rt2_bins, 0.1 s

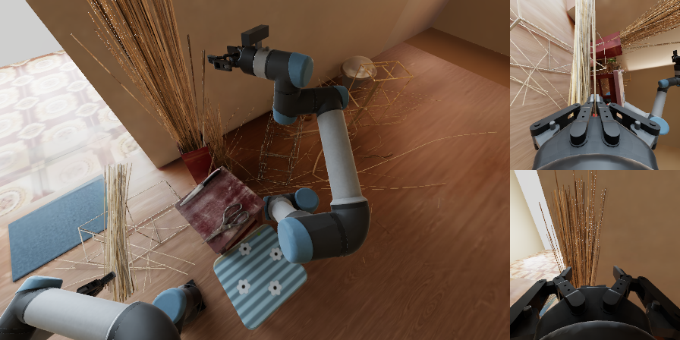R 435 -226 746, 94 32 -14, 31 -95 -11, 85. L 186 451 311, 24 -88 -40, -9 -43 90, 3. Camera -143 65 1075, 42 -31 -85, -60 -80 0

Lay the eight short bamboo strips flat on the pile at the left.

0 128 128 128 128 128 128 0 128 128 128 128 128 128 255
